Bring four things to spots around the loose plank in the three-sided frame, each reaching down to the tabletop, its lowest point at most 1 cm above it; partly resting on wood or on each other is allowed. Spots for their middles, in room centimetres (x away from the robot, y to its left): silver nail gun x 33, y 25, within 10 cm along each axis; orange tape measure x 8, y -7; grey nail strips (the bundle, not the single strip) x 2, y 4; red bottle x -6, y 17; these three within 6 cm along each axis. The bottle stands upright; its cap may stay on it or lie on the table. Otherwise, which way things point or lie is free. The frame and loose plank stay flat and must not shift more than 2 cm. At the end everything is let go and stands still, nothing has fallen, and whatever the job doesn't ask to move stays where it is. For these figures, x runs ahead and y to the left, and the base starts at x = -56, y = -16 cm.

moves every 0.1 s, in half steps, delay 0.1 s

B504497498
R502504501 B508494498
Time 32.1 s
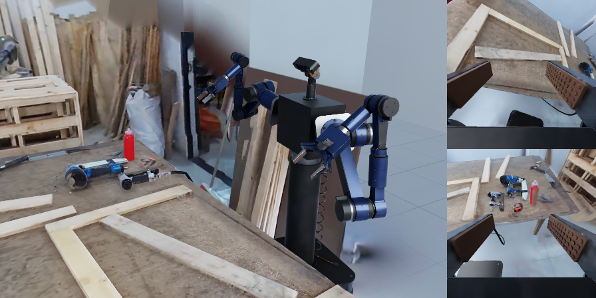C520 R466633793426560469463502593076 L561635555426562473441460571075 E500541

R502504501 B512491497
B515489496
B516489496
B516489496
B516489496
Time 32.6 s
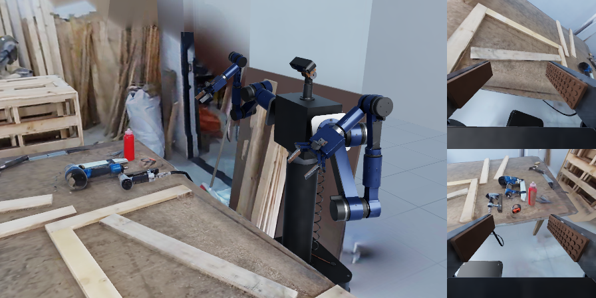C520 R462632796426560470464502593076 L555635556426562474442460571075 E500541

B516488496
B516488495
B516488495
B516488496
B516488496
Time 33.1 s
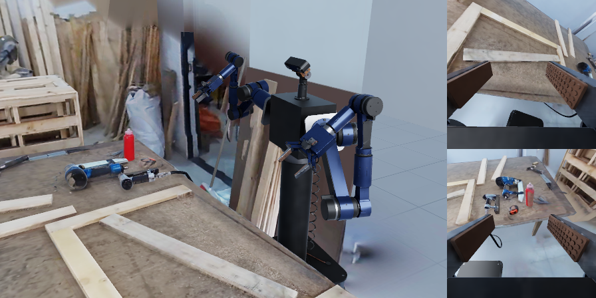C520 R456633799426560471465502594076 L547635558426562475443460572075 E500541

B516488496
B516488496
B516488496
B516488496
B516489495
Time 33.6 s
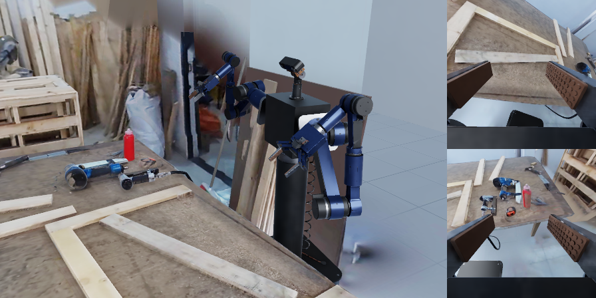C520 R451633802425560471466502594076 L539635560425562476443460572075 E500541

B516489495
B516489496
B515488496
B515488496
B516488496
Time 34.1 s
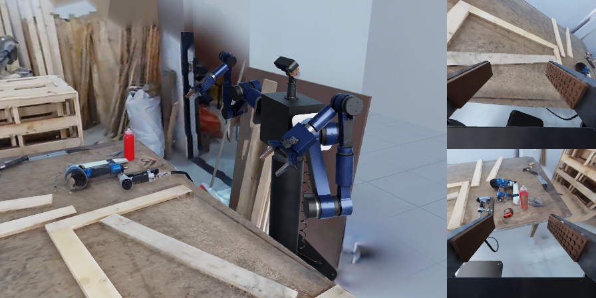C520 R447633804425560472467502594076 L533635562425562476444460573075 E500541

B516488496
B516488496
B516488496
B516488495
B516489495
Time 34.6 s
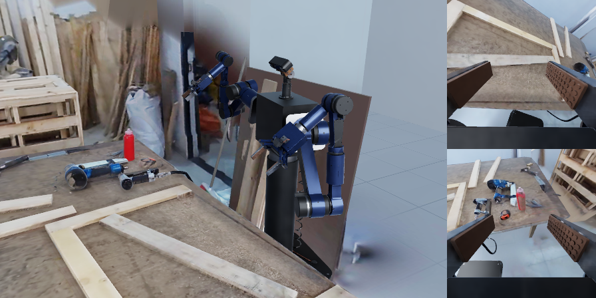C520 R442633807425560473467502595076 L525635564425562477445460573075 E500541

B516489496
B516489496
B516488496
B516488496
B516488495
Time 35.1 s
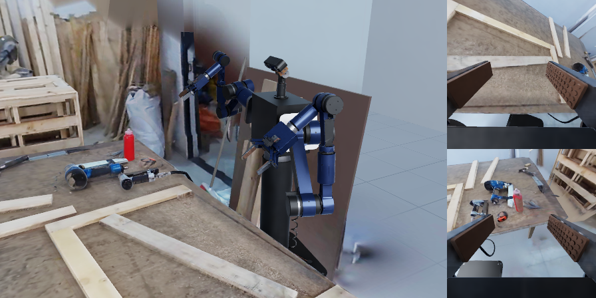C520 R437633810425560474468502595076 L518635566425562478446460574075 E500541

B516488496
B516488496
B516488496
B516488496
B516489496
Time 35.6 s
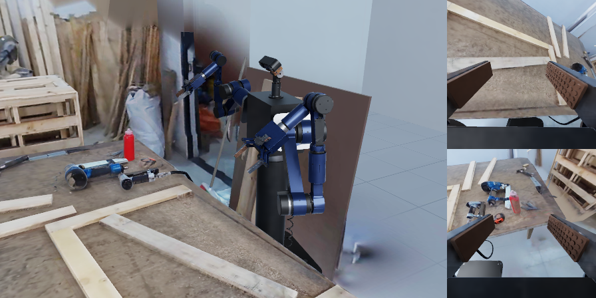C520 R431633814424560474470502595076 L509635569425562479446460575075 E500541

B516489495
B516489495
B516488496
B516488496
B516488496
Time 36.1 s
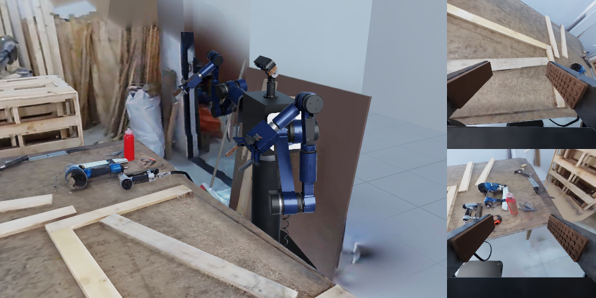C520 R427633817424560475471502596076 L502635571424562480447460575075 E500541

B516488496
B515488495
B515488495
B516489496
B516489496
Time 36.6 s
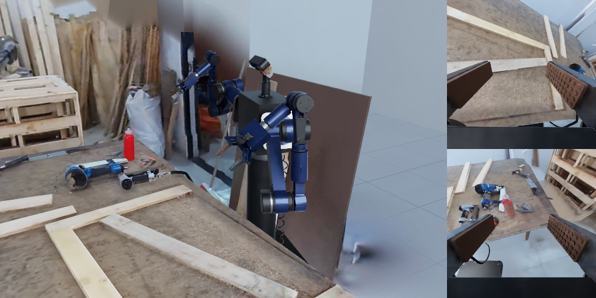C520 R422633820424560476472502596076 L495635574424562480448460576075 E500541

B516489496
B516488496
B516488496
B516488496
B516488495
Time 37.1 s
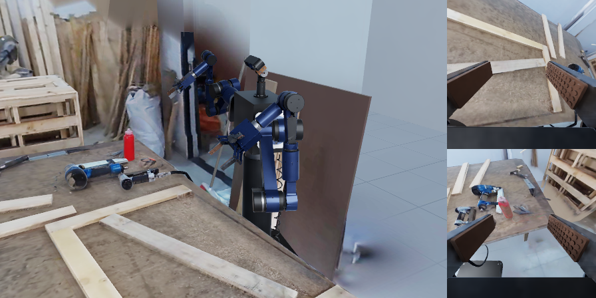C520 R417633823423560477473502596076 L487635576424562481449460576075 E500541

B516488495
B512491497
B508494498
B504497499
hold
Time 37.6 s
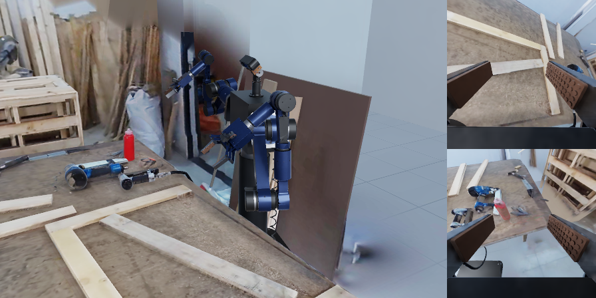C520 R414633826423560477473502596076 L482635578424562482449460577075 E500541

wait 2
R498498501
R490492508502502501500
R478482513504506499500
R465474513505508497500
R456472511509508498500
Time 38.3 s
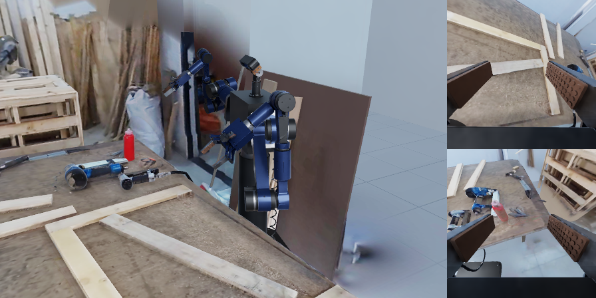C520 R408628828423561482477500597076 L482635578424562482449460577075 E500541

R446470502509508496500
R435472487510506494500
R427482470512504493500
R420496450510502492500
R417516430509500490500
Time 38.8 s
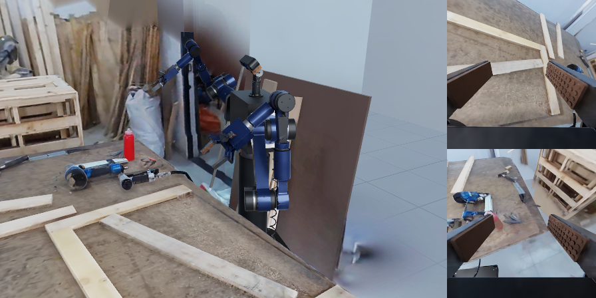C520 R391622822424565489482495598076 L482635578424562482450460577075 E500541

R418540414508498486500
R422562403506494485500
R433584395505494483500
R445602394501494482500
R459612398499494481500
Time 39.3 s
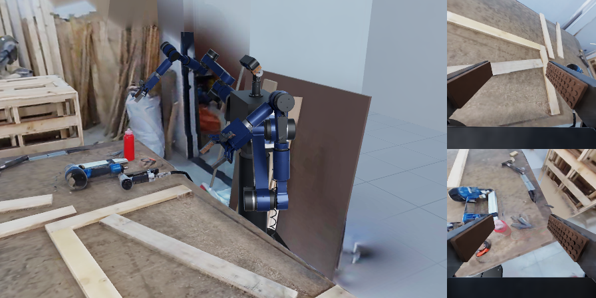C520 R372638796434574488477495597076 L481635578424562482450460577075 E500541

R474612412499496481500
R484598427500496485500
R494578447499498489500
R498548468500498492500
R501518488
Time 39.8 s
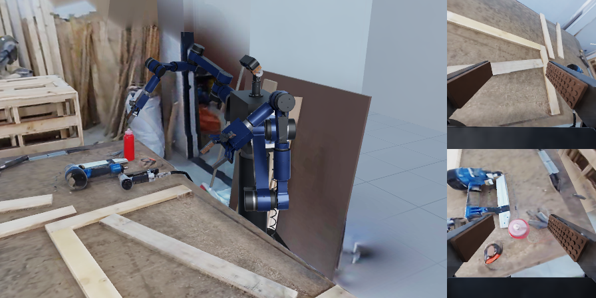C520 R367660779444581485474500597076 L482635578424562482449460577075 E500541

hold
hold
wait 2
R500510500
R502520501
R501524502
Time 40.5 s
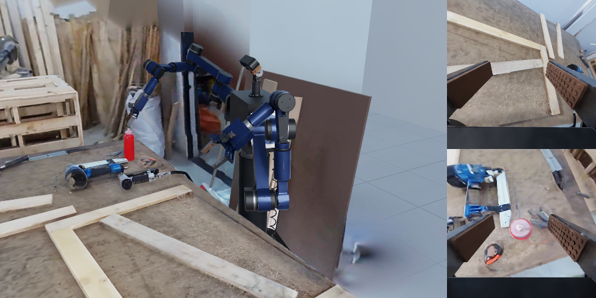C520 R367663778444582485474500597076 L482635578424562482449460577075 E500541

R501524502
R501524502498500501500
R501524502
R501526502
R502526501
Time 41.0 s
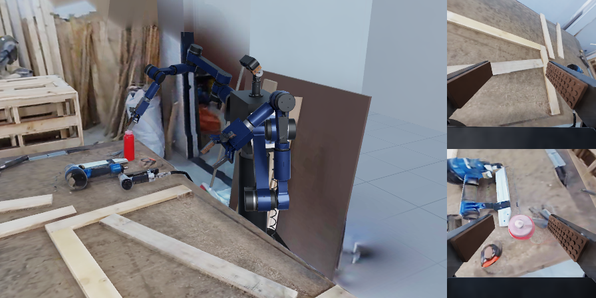C520 R367668779443581484474501597076 L482635578424562482449460577075 E500541

R501524502
R499524502
R500524500
R502524501
R502524501
